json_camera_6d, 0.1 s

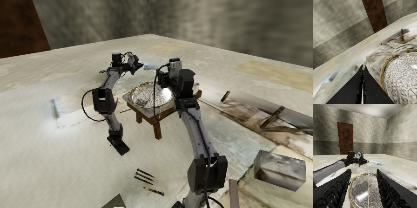R 33 -162 740, -43 -68 60, 90 -25 36, 59. L -102 -273 1090, 88 -22 42, 39 84 -38, 2. Camera 847, 0 -83 -56
{"right": {"position": [0.033, -0.162, 0.740], "rotation": [0.091, -0.692, -0.716, 0.898, -0.254, 0.359], "gripper": 0.059}, "left": {"position": [-0.102, -0.273, 1.090], "rotation": [0.262, -0.502, -0.825, 0.393, 0.836, -0.384], "gripper": 0.002}}

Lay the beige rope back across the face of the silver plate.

{"right": {"position": [0.033, -0.162, 0.740], "rotation": [0.090, -0.693, -0.715, 0.898, -0.253, 0.359], "gripper": 0.060}, "left": {"position": [-0.112, -0.258, 1.124], "rotation": [0.222, -0.568, -0.792, 0.393, 0.796, -0.461], "gripper": 0.000}}
